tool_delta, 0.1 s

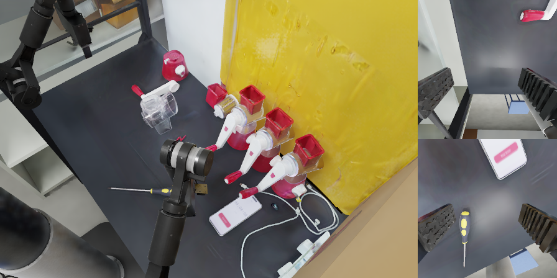R -48 844 319, 12 99 0, 6 -1 -100, 80. L -446 742 847, -6 100 -2, 64 2 -77, 80. Camera 947, 0 85 53, 100 -1 0

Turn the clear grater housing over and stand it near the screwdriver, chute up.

R515508499500498500500 L500500500
